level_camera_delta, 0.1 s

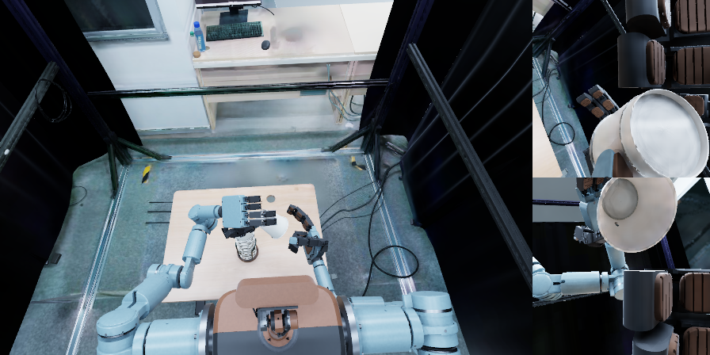R 59 1021 463, -92 -38 -7, 26 -47 -85, 144, tips -79 -43 124, -125 -203 92, -100 -216 87, -14 -82 61, 5 -92 53. L -29 948 472, 66 69 30, 71 -70 4, 54, tips -69 72 108, -83 142 115, -58 148 113, -12 82 61, 8 92 53. Camera 1444, -2 82 57, 100 2 0

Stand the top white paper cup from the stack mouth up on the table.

R499499499500499500501t500500500i500499499r500500500l500500500 L500500500500500500487t500500500i500501500m500500500r500500500l500500500
